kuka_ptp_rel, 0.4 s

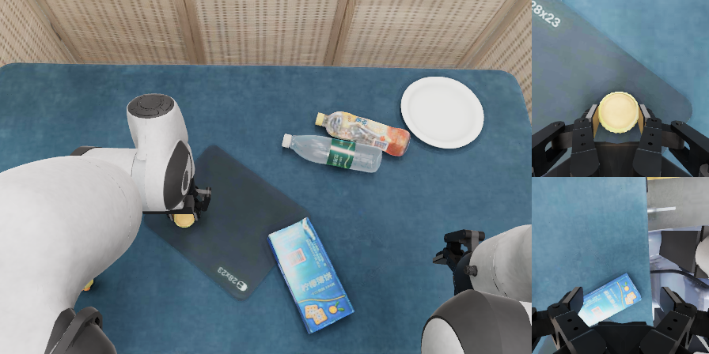R joints 1 -40 -1 -154 0 112 44, 323 -248 293, -3 1 -100, -100 -1 3, 85. L joints -26 22 19 -132 -16 137 134, 454 200 31, -25 -3 -97, -14 99 0, 43. Camera 250 8 867, 35 3 -94, 13 -99 2

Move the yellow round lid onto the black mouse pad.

L: PTP_REL {A1 0.20, A2 0.44, A3 -0.26, A4 0.00, A5 -0.26, A6 0.42, A7 0.24}
L: GRIP(9.6)
